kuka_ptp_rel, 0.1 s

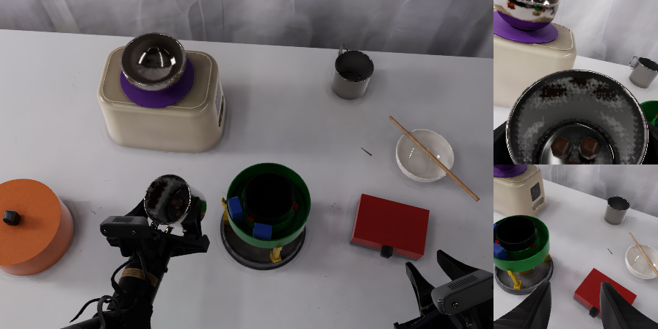R joints 15 36 -53 1 53 -4, 187 -212 335, 79 33 -52, 42 -91 7, 36. L joints -53 75 -21 -58 -47 18, 303 150 191, 95 -15 -28, -8 -96 26, 82. Camera 5 6 981, 43 3 -90, 7 -100 0

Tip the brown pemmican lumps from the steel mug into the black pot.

R: GRIP(37.2)
L: PTP_REL {A1 -1.60, A2 0.73, A3 -3.78, A4 -1.87, A5 -0.49, A6 -0.35}
L: GRIP(71.0)
